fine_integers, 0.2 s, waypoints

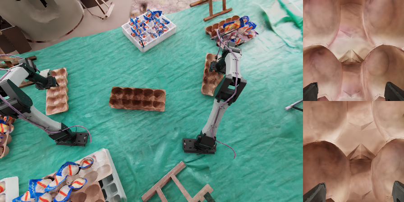R 508 -534 68, 16 -3 -99, -20 -98 0, 56. L 327 597 82, 14 5 -99, 30 -95 0, 57. Camera -67 -127 888, 37 4 -93, 6 -100 -2
50788,-53418,6832,31036,-3076,2558,5622,32719,59663,8216,-30707,-4787,-2315,5662

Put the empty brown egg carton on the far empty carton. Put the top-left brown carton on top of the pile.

51616,-53737,3106,30957,-2961,3112,5562,32722,59661,3291,-30793,-4782,-2181,5581
